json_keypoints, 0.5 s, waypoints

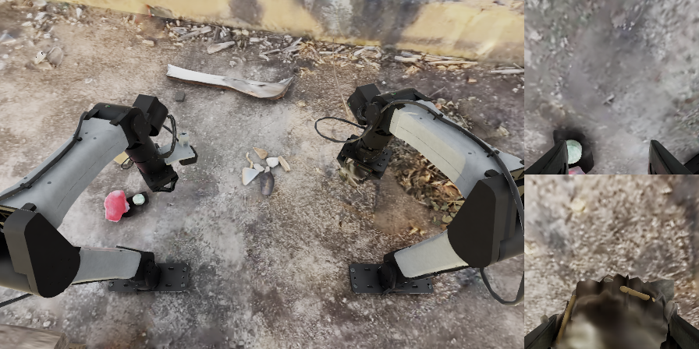R 260 -235 115, 0 -1 -100, -52 -85 1, 65. L 225 266 125, -1 0 -100, -82 -57 0, 50. Camera -70 0 733, 46 2 -89, 1 -100 -2
{"right": {"points": [259.8, -233.8, 234.8, 281.9, -198.2, 114.5, 237.3, -270.9, 115.0]}, "left": {"points": [225.6, 265.7, 244.9, 196.3, 246.1, 124.9, 253.7, 286.2, 124.8]}}

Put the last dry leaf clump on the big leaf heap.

{"right": {"points": [262.5, -320.6, 235.8, 275.9, -285.1, 115.5, 246.6, -357.3, 116.1]}, "left": {"points": [238.5, 208.8, 237.7, 214.1, 183.5, 117.4, 263.1, 237.5, 118.1]}}
